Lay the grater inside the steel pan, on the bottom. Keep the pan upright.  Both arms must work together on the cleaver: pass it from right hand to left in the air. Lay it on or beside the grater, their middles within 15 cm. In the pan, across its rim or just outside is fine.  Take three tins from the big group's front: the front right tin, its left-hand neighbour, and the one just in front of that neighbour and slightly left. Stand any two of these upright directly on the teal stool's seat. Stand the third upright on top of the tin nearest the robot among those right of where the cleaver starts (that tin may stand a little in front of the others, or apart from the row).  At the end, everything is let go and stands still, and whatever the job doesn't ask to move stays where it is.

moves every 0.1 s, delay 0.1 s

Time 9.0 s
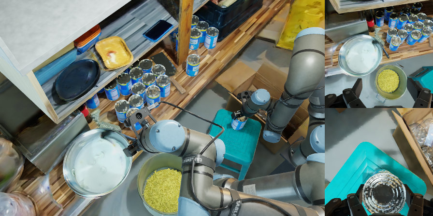C559 R612848440495598520597500523075 L482716345472588538580500560088

R500500500500500500513
R500501499500500500508
hold
hold
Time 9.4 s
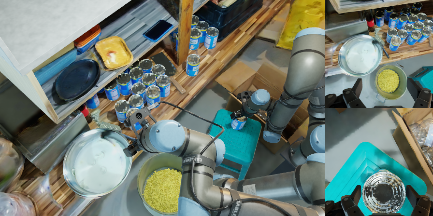C559 R612848439495598520597500523087 L482716345472588538580500560088

hold
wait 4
R500486500
R500473500
R503460485
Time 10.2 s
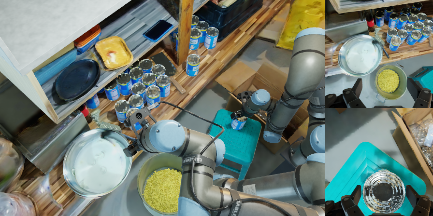C559 R612845439495598521597500523087 L482716345472588538580500560088

R507458469
R511459454
R511462451
R510470457
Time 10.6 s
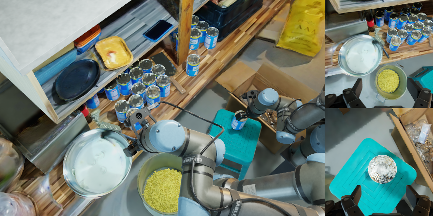C559 R615831428495598521597500523087 L482716345472588538580500560088

R508475465
R504486482
R501494492
hold
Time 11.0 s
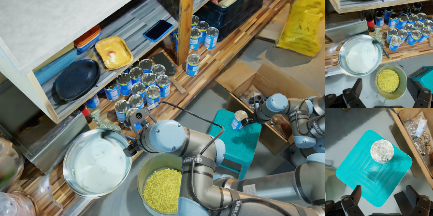C559 R618823417495598521597500523087 L482716345472588538580500560088

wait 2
R497499501
R487495502
R471489504500499500500
R455484506501498500500
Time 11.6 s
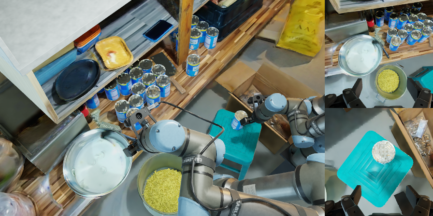C559 R615822417495598521597500523087 L482716345472588538580500560088

R442479508502497501500
R430476510502496501500
R420472512502496501500
R413471514503496501500
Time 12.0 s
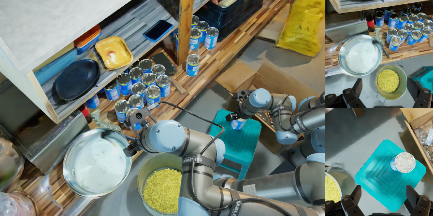C559 R593814420493597522596501527087 L482716345472588538580500560088

R408470516503496501500
R405470517503495501500
R403470518503495501500
R404472519504495502500
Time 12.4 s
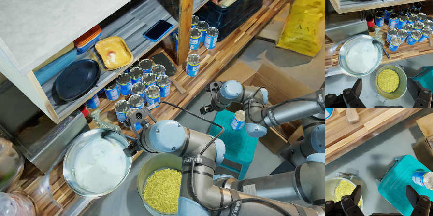C559 R559803426490596525595501532087 L482716345472588538580500560088

R406474519504495501500
R411476520504496501500
R416478519503496501500
R424482519503496501500
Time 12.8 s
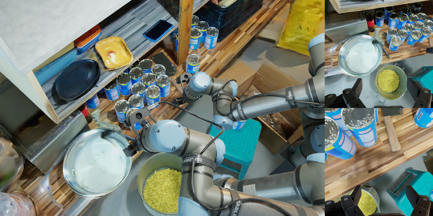C559 R524793433487595529593501538087 L482716345472588538580500560088

R432485518503496500500
R441487516503497500500
R451489514503497500500
R461492511502498501500
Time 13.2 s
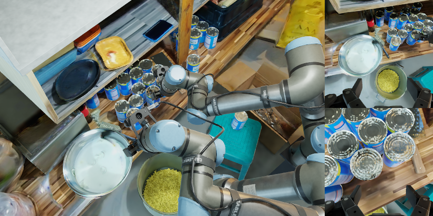C559 R500787439485593532591500542087 L482716345472588538580500560088

R472495509
R483497506501499500500
R494499503
R499500502
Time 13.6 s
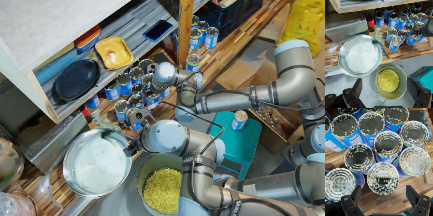C559 R490785442484593534590500544087 L482716345472588538580500560088

hold
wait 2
R499505502
R499509503
R498512504
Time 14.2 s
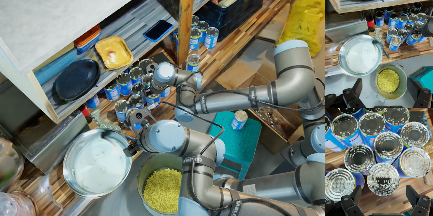C559 R490786442484593534590499544087 L482716345472588538580500560088

R498512504
R498513504
R499512504
R499512504
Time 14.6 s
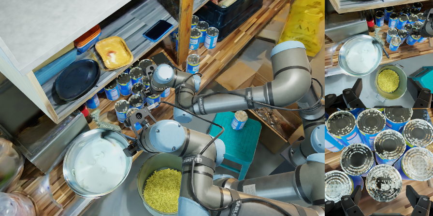C559 R489790444484593534590499544087 L482716345472588538580500560088

R499512504
R499511503
R499509503
R499507502
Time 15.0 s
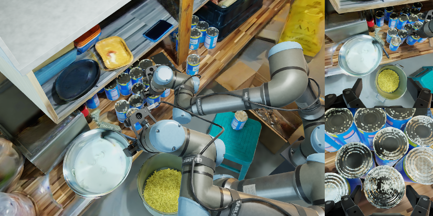C559 R489794445484593534590499544087 L482716345472588538580500560088

R499506502
R499503501499500500460
R500501501499500500460
R500500500499500500460
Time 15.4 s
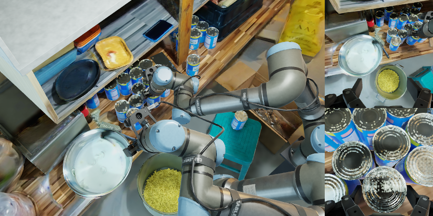C559 R489796445484593534590500544080 L482716345472588538580500560088

R500500500500500500460
R500500500500500500460
R500500500500500500460
hold
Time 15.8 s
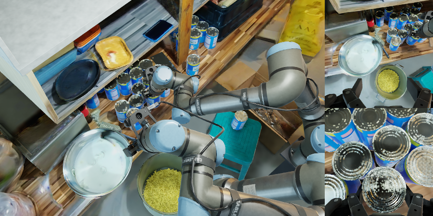C559 R488796446484593533590500544074 L482716345472588538580500560088

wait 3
R506492498
R512484495
R526473488
R535467483
R543464481
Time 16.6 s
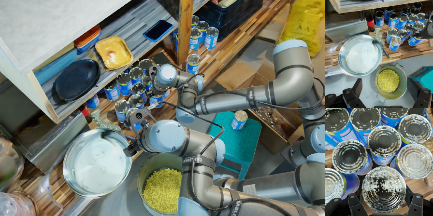C559 R495790443484593533590499544074 L482716345472588538580500560088

R543464481
R543464481
R542465480
R542465481
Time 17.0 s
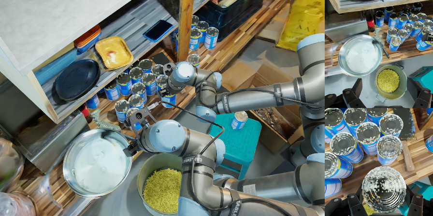C559 R510778436484593533590499544074 L482716345472588538580500560088

R542465481
R535470484
R528476487
R515487493
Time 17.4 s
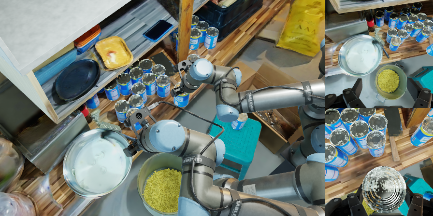C559 R525767430484593533590500544074 L482716345472588538580500560088

R507494497
hold
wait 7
R500505499
R502520497500502500490
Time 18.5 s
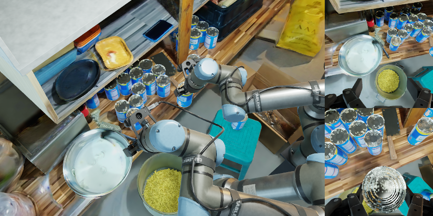C559 R527765428484593533590500544074 L482716345472588538580500560088

R506543493499504500490
R513566490499506499490
R521581487499507499490
R531591485500508499490
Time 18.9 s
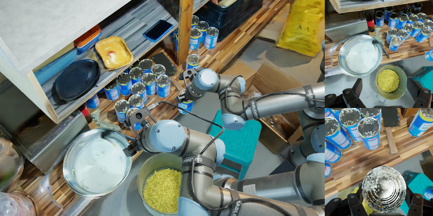C559 R530781426486593533592500539074 L482716345472588538580500560088

R543595484500509500490
R555594485500510500490
R567588487500510499490
R573578489500510499490
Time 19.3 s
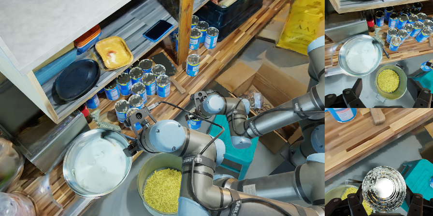C559 R547815420489593535596500528074 L482716345472588538580500560088

R577565492500509499490
R576551495501509500490
R571538497501508500490
R560526499501507500490
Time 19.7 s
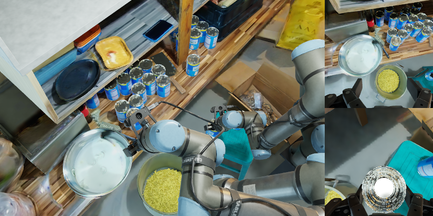C559 R574837417494593536599500517074 L482716345472588538580500560088

R546517500500505500490
R529509501500503500490
R513504500
R504501500
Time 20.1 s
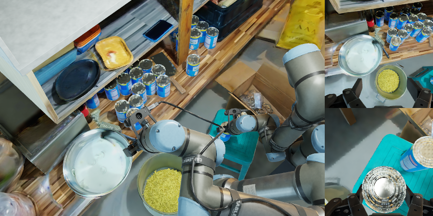C559 R589843417496593537599500511074 L482716345472588538580500560088

hold
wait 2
R500505500
R500508500
R500510500501500499490
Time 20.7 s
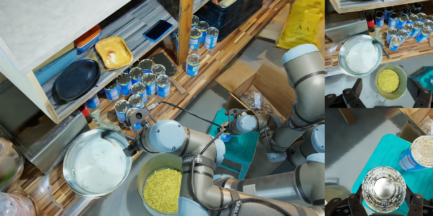C559 R590844417496593537599500511074 L482716345472588538580500560088

R501509500
R500508500
R500507500
R500505500
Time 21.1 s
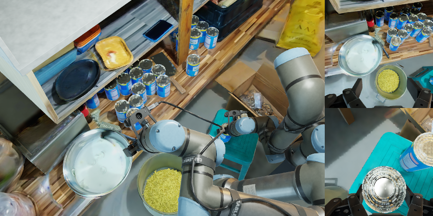C559 R590847417497593538599499511074 L482716345472588538580500560088

R500505500
R500503500500500500514
R500502500500500500514
R500501500500500500514
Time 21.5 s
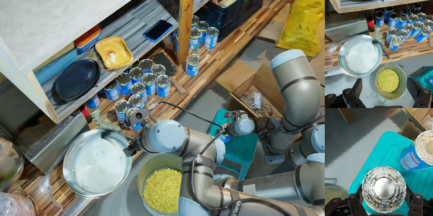C559 R590848417497593538599499511076 L482716345472588538580500560088

R500501500500500500509
hold
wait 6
R500490500
R500480500
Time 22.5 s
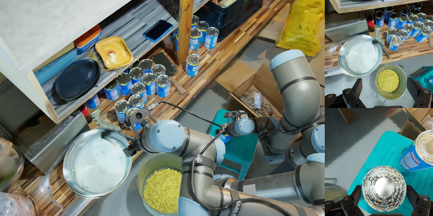C559 R590848417497593538599499511087 L482716345472588538580500560088

R492467495
R484463489
R479468486
R480478486
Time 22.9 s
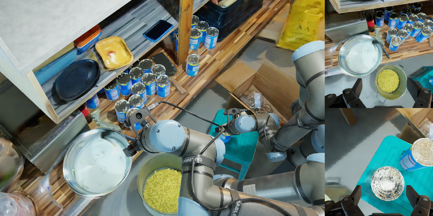C559 R587837415497593538599499511087 L482716345472588538580500560088

R489490492
R494495496
hold
hold
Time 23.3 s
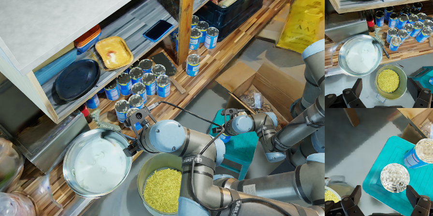C559 R583833412497593538599499511087 L482716345472588538580500560088

hold
R497499501
R486498501499498499500
R470495503498495498500
R454492505497492498500
R442487509496490498500
R432482515496488498500
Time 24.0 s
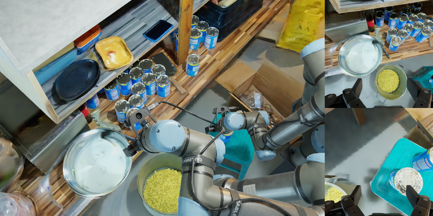C559 R570831413496594535598498517087 L482716345472588538580500560088

R424475522496486497500
R421469530496485498500
R421463537496484499500
R424459545497483500500
